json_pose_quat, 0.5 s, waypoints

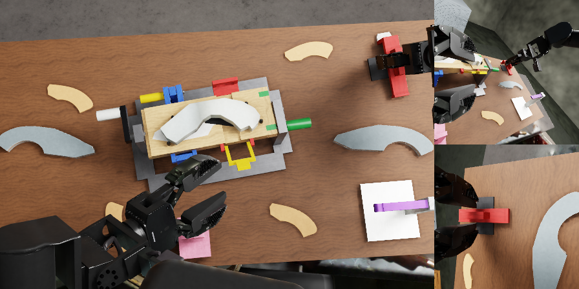R 516 -375 272, 32 5 -95, -13 99 1, 33. L 276 -10 408, 48 -76 -44, -75 -10 -65, 49. Camera 163 0 1266, 20 -1 -98, -6 -100 0
{"right": {"position": [0.516, -0.375, 0.272], "rotation": [0.163, -0.062, 0.985, 0.013], "gripper": 0.033}, "left": {"position": [0.276, -0.010, 0.408], "rotation": [0.053, 0.518, -0.670, 0.529], "gripper": 0.049}}

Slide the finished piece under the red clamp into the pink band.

{"right": {"position": [0.502, -0.364, 0.321], "rotation": [0.163, -0.059, 0.985, 0.010], "gripper": 0.049}, "left": {"rotation": [0.055, 0.521, -0.669, 0.527], "gripper": 0.050}}
